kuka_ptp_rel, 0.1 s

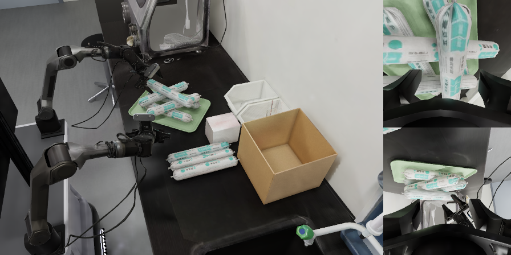R joints 13 114 -87 65 57 -91, 427 -31 185, 21 82 -53, -96 29 7, 68. L joints 7 117 -98 -13 46 74, 526 334 142, 51 -10 -86, 77 51 39, 77. Camera 336 -886 1039, 21 68 -70, 96 -29 0

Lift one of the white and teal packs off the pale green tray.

R: PTP_REL {A1 -0.05, A2 0.10, A3 -0.18, A4 -0.05, A5 0.16, A6 -0.01}
R: GRIP(67.8)
L: PTP_REL {A1 0.00, A2 -0.06, A3 0.01, A4 -0.06, A5 -0.03, A6 0.18}
L: GRIP(76.2)
